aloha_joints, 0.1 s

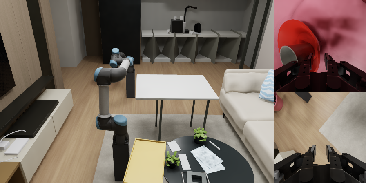R joints -95 -79 81 -121 -83 47, -106 -160 -199, -8 48 -87, 62 -66 -42, 24. L joints -72 3 52 -144 -59 1, -482 1474 -995, -49 -18 -86, 82 25 -52, 26. Camera 172 -2320 619, -2 89 -45, 100 2 0
[-1.252, 0.057, 0.906, -2.518, -1.026, 0.011, 0.30, -1.652, -1.381, 1.417, -2.106, -1.451, 0.821, 0.28]

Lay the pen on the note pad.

[-1.259, 0.027, 0.936, -2.518, -1.027, 0.003, 0.30, -1.652, -1.381, 1.417, -2.106, -1.451, 0.821, 0.28]
